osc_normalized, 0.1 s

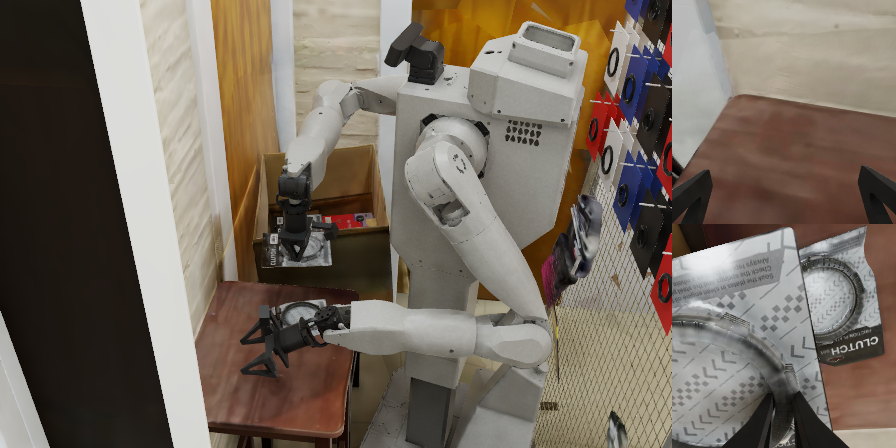R 344 202 166, 0 0 -100, -20 98 0, 13. L 339 494 89, 82 44 -36, 48 -88 0, 89. Camera -284 1474 1233, 31 -76 -56, -93 -38 0

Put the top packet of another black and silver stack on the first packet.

[-0.033, 0.094, -0.094, 0.000, 0.000, 0.000, 1.00, 0.000, 0.000, 0.000, 0.000, 0.000, 0.000, -0.98]
